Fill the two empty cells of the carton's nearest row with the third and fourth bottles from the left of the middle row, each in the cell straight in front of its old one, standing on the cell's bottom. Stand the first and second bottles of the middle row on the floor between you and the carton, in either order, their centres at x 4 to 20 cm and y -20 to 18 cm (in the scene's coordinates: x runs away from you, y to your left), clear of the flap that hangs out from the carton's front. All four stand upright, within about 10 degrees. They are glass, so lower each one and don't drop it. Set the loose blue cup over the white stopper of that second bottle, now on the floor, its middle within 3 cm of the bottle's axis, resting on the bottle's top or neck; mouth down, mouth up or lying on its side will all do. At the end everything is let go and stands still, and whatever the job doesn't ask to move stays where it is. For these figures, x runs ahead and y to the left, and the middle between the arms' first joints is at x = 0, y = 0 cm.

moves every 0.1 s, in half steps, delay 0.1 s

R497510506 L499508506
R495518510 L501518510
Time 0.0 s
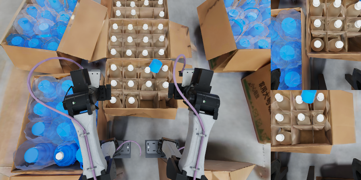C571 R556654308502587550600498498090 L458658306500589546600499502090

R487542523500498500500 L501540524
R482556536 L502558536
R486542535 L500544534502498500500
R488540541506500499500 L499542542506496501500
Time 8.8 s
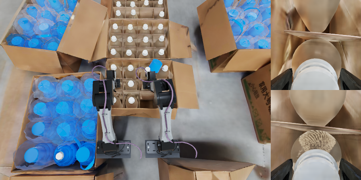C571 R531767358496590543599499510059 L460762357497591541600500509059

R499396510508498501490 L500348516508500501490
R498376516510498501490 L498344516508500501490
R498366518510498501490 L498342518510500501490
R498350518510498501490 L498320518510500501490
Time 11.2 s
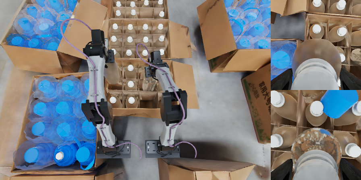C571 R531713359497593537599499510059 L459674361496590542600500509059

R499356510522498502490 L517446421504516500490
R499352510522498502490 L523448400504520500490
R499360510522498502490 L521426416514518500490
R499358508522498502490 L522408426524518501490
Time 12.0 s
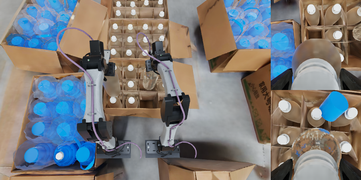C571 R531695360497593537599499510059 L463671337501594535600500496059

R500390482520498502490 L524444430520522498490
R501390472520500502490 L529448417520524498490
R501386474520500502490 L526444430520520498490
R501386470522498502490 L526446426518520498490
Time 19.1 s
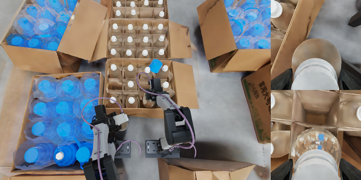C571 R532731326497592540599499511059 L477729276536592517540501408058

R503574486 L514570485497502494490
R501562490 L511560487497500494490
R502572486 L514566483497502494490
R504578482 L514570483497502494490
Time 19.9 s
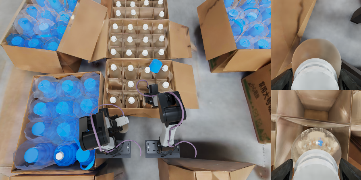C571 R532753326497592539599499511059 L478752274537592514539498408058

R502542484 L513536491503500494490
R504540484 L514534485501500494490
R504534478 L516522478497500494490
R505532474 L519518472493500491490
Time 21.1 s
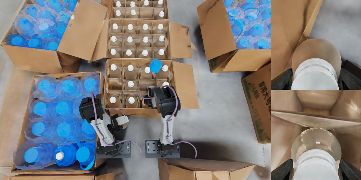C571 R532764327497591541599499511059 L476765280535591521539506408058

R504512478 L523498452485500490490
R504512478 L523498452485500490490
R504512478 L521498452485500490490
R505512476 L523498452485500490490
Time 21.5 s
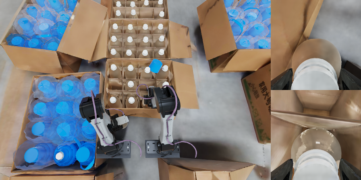C571 R532765327497591542599499511059 L476765280535591521539506408058

R505512476494500499490 L521498454485500490490
R502510478 L520500460487500491490
R502508484 L513500473491500493490
R501504494 L508500485494500495490
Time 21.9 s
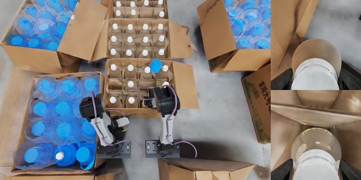C571 R533766325497592540599499511059 L478765275537591518539502408058

L503498494
hold
hold
hold
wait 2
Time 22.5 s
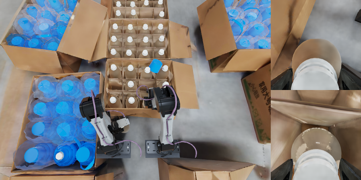C571 R533766324497592539599499511059 L479765274539591516539499408058

hold
hold
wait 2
R498498502500500502532 L500500502500500500532
R498498502500500500532 L500500504500500500532
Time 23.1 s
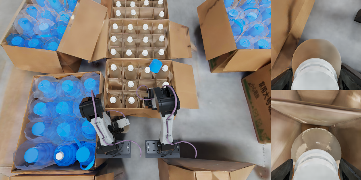C571 R533766324497592539599499511060 L479765274539591516539499408060

R500500500500500500528 L500500502500500500528
R501504488 L494504499
R504508480492500499500 L492506497497500506500
R502508478492500499500 L492506497497500506500
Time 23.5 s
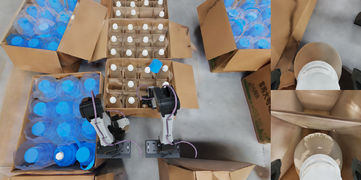C571 R532765327496590543599499511089 L480764274541589517539499408089

R502508480492500499500 L492506497497500506500
R502500480492500499500 L492494499497500506500
R503490486 L492484499
R503478492 L494464499
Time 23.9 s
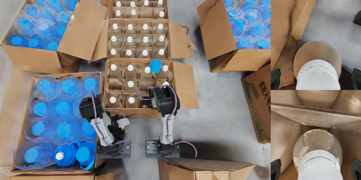C571 R533766325497592540599499511089 L479764274540590516539499408089

R500466502 L498450496
R498458504 L502434484494500501500
R498456500 L505424476490500499500
R500468496 L507444471486500498500
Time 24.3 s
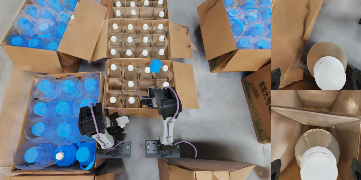C571 R533761325497592540599499511089 L478754278538590522539506408089

R501460494 L514436483480492496500
R501450492 L518424504479484494500
R504442496 L518434542484474496500
R510440503500502500500 L517458562486466497500
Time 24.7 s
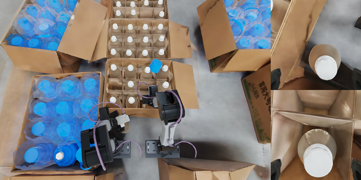C571 R533754325497592540599499511089 L479742280538590522541506409089

R512450501 L518490558482460496500
R519452506496504500500 L513500570486456497500
R527446515498506500500 L508498591496454500500
R525442525 L507496607502456500500
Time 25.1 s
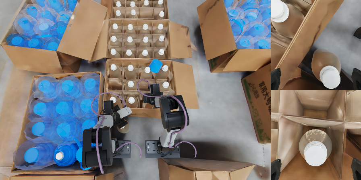C571 R534746325498592540600499509089 L483739288537591520553497416089

R535454532502508500500 L508496615506456503500
R542472537502508500500 L507496617508456503500
R548484539500510500500 L508496615508456503500
R550490542500510500500 L508496615510456501500
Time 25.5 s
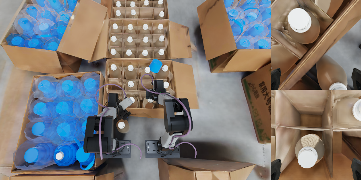C571 R540740330500591541600499503089 L486740301532592524568496426089

R550498544500510500500 L507496617510456501500
R548508539498510500500 L508498614510456501500
R550512536498510500500 L510496616510456501500
R550512540498510500500 L510496616510456501500
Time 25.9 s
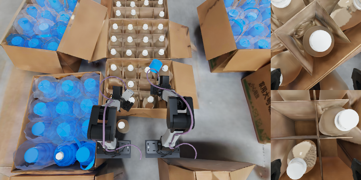C571 R548738337503590543600499496089 L488741316526592530580496440089

R550510542500508500500 L510496612508458503500
R546510539500508500500 L510496612508458503500
R541510535500506500500 L509498606508458503500
R533510528498506500500 L506502593506460503500
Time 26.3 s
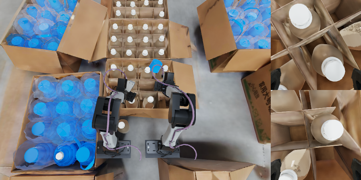C571 R555738343506590543599499489089 L490740331520591536589498455089

R524510521 L503504569504468502500
R520510518498502500500 L500504558504472502500
R520512516498502500500 L501504550504476502500
R520512516498504502500 L502502553504478502500
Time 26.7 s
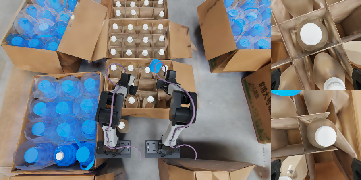C571 R559738346507590543599499487089 L492741341515591539595498468089

R519512514 L503502549504482502500
R515510512 L503502543504484502500
R513510511 L502502536504486502500
R513512511500502500500 L503504532504488502500
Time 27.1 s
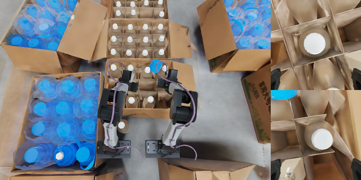C571 R561738348508590543599499485089 L492741346513591539597498474089

R515512514 L502504534504488502500
R516512516 L502502536506488503500
R516510516 L503502532506490503500
R514506516 L501502526506492503500
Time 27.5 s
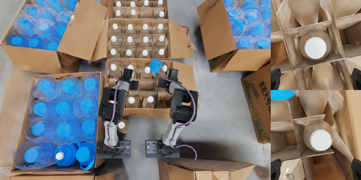C571 R562739348508590543599499484089 L493741348511591539598497478089

R509508511 L500502522506494505500
R507508509 L500502520506496505500
R507510507 L500502520506496505500
R507510507 L502500522506496503500
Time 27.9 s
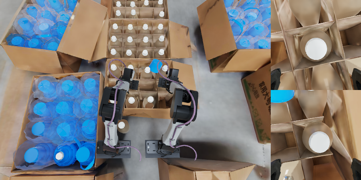C571 R563739349508590543599499484089 L493741349510591539598498480089

R505508507 L502500518506496503500
R504504504 L500498514506498501500
R502500504 L499498510
L499498508
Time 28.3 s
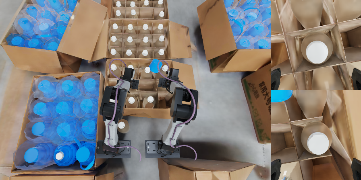C571 R563740349508590542599499484089 L493742351508591540598499481089

L500498504
hold
hold
hold
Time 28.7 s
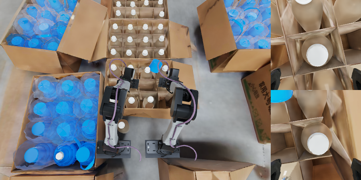C571 R563740350508590543599499484089 L493741352508590542598500481089

hold
R501506506 L500510500
R503516508 L502518504
R508538519 L507542513
R511558525 L510560523
R509566525 L509566529
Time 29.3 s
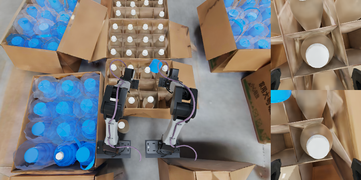C571 R564744351508590542599499484089 L493746352508591541598500481089

R508562519 L509556527
R504546515 L510542523
R504532517 L510528523506500499500
R504524517 L508520519506500499500
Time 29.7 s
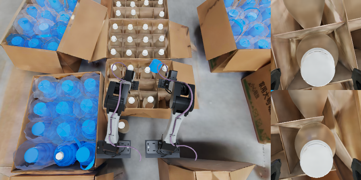C571 R565755353508591541599499484089 L493757354508592539598500481089

R503520512 L508516515
R501518506 L507516509
R500518502 L507514509
R500514502 L505512507
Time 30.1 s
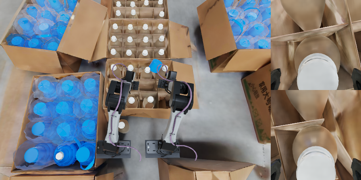C571 R566759354508590542599499484089 L494761355508591541598499481089

R500516502 L505512507
R500516502 L505512507
R500514502 L505512507
R500510500500502500460 L505506507502500500460
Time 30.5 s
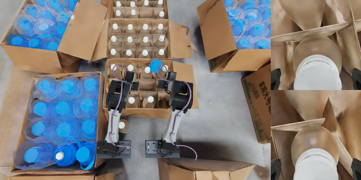C571 R566761355508590543599499484089 L494763355508591541598499481089

R500504500500502500460 L505502507502500500460
R500502500500502500460 L505498507502500500460
R500500500500502500460 L505496507502500500460
R500500500500502500460 L505496507502500500460
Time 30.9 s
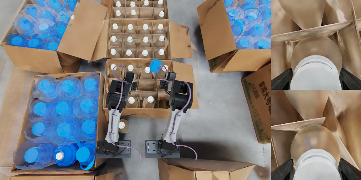C571 R566762355508590542599499484058 L494764355508591541598500481059

R500500500500502500460 L505496507502500500460
L503496506
L503496506
L504498504
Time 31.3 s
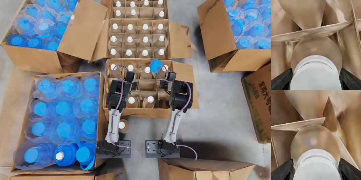C571 R566762355508590542599499484058 L494764355508591541598500482059

L504496504
L502496504
L502498504
L502498504
L502498504
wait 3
R498492502 L500486502
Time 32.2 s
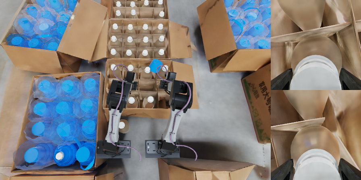C571 R566762355508590542599499483058 L494764356507591541598500482059

R498484502502500500490 L500474504502502498490
R500464504 L500440504504502498490
R502446504504500500490 L499406506506502497490
R501420506506502501490 L499366506506500499490
R499394508506500499490 L499328510508500499490
R501398512510500497490 L499354510508500499490
R504378521512498497490 L501352510508502497490
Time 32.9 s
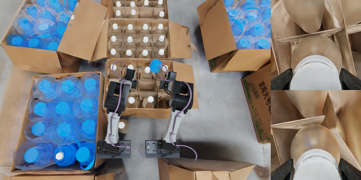C571 R565759353508591540598500482058 L494752355507591540598500482059

R504368521512498497490 L501352510506502497490
R504352521512498497490 L501330510506502499490
R504370523514498498490 L500348514508500497490
R505364527515498496490 L499340512510500497490
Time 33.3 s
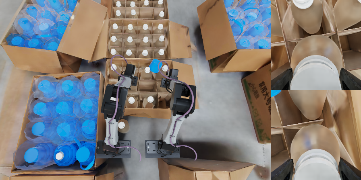C571 R565748352507592539598500482057 L494737355507592539598500482059

R505360529515498496490 L499336510510500497490
R505344529515498496490 L499320510510500497490
R505360529517498496490 L499342510512500497490
R505354527519498496490 L497334506512500497490
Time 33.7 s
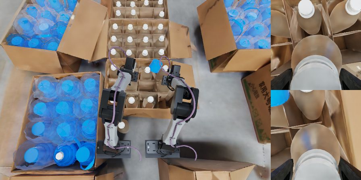C571 R565738352507592538598500482057 L495722356507592538598500482059

R505352525517498496490 L498328504512500497490
R504372523517498496490 L498354504512500497490
R503356526519498496490 L498338502515500496490
R503344525521498494490 L498326498515502496490
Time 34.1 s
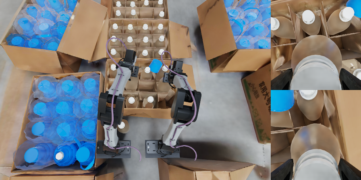C571 R565728353507593537598500482057 L495708357507592538598500482059

R504362523519498496490 L498348500515502496490
R505348525521498494490 L496336498514500498490
R506340523521498494490 L495334491512500497490
R504360521521498494490 L495356491512500497490
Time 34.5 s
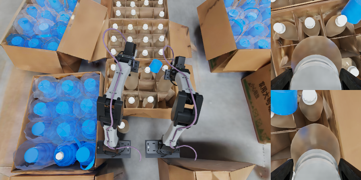C571 R565718354507593536598500482057 L495691358507592539598500482059

R504348517523498494490 L498362482510504497490
R502340514521498494490 L500380464502506500490
R503358512521498494490 L499410458496506502490
R503358512523498494490 L505434436498512502490
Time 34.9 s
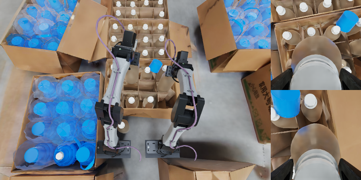C571 R566707355507593536598500482057 L495672359509589544598500481058

R503362510523498494490 L511462415498518502490
R503356510521498494490 L516468393498522502490
R502366514523498494490 L514444411506520497490
R503370512523498494490 L517424419515522494490
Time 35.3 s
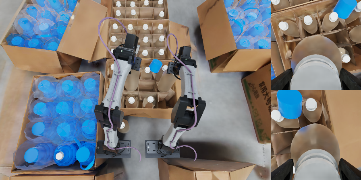C571 R566698355507593536598500482057 L497674349508593535597501475058

R503374506521498494490 L520424424521522492490
R503366506521498494490 L522438412519524494490
R501378508521498494490 L518450424515522496490
R502392498519498496490 L520452424513522493490
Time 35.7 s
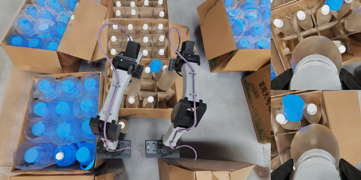C571 R566688356507592538598500482057 L500670337512593535594501466058

R504408484517498496490 L520456424513522493490
R505408476515498496490 L522458410513524493490
R504410478517498496490 L518456424513522493490
R507402473521498494490 L519456422513522493490
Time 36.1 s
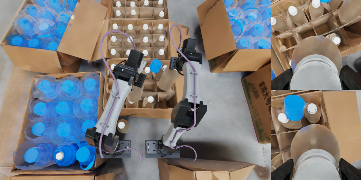C571 R565685354507593536598500482057 L503669325516593534590500457058

R510398467523498494490 L519460420511522493490
R511396455523496494490 L520468406509526495490
R508408459521496494490 L515470421509520495490
R507426456517496494490 L513470419507520493490
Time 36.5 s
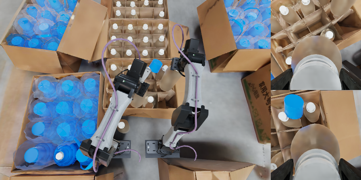C571 R567680350508593537598500480057 L507667314520592533585500448058

R505440454517494496490 L513474415507520495490
R506448448517494496490 L516476403507524495490
R506442460519494494490 L513478417505520494490
R508436467523494494490 L509480416505518494490
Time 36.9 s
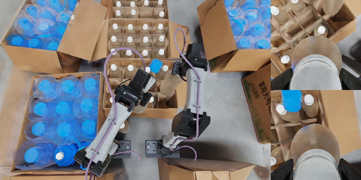C571 R567680342507594534598500480057 L511666302524592531579500439058

R505434470525492493490 L509484416505518494490
R506438460523492492490 L512488407504520496490
R506440466521492494490 L508486422503516494490
R505442468521492494490 L502502428503512494490
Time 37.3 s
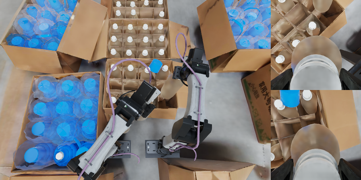C571 R568680336507594534598500480057 L515665290528592528571500429058

R506448466521492494490 L501522432502510496490
R504452460519492494490 L504534430504512496490
R503450468519494494490 L506520444505510494490
R503448476521494494490 L505518470507502491490
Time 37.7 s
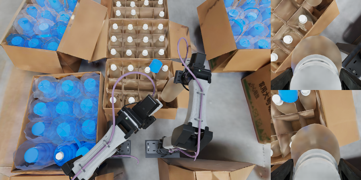C571 R569680330507594534598500479057 L516671278528593523564500423058

R502450480521492494490 L505516492509498487490
R502452478521492494490 L502522498511498489490
R502452482519492494490 L502518498509498491490
R501452488519492494490 L504510498509500489490
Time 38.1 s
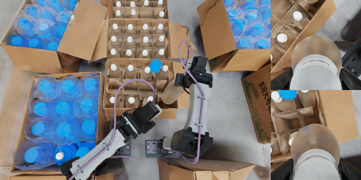C571 R569679326507594534598500479057 L516677274528593522563499422058

R501452492519492494490 L504502500509500489490
R499454492519492494490 L504494502509500489490
R499456490519494496490 L504494502509500489490
R499456488519494496490 L502498502509498489490
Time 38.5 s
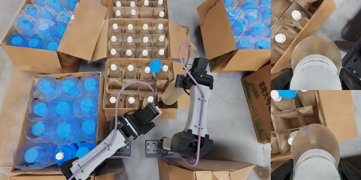C571 R569679324507594534598500480057 L517680274529593522562499422058

R501456488519494496490 L500502500507498491490
R502456486519492494490 L500502500507498491490
R501454492519492494490 L500496502507498491490
R498454496519492494490 L502490502509498491490
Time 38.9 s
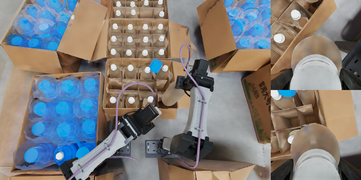C571 R570679322507594534598500479057 L516683274529593522563499422058

R498454500519492494490 L502484504509500491490
R498454500519494494490 L502484504509500491490
R498456500519494494490 L500484504507500491490
R498454500519494494490 L498484502507500491490
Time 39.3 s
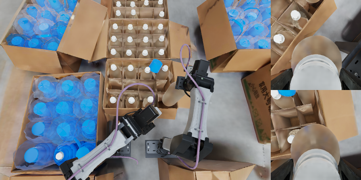C571 R570679322507594534598500480057 L517683274530593523563499422058

R500458502519494496490 L498486502507500493490
R501470506514496498490 L502492502504500496490
R501486508508498499490
R501496508
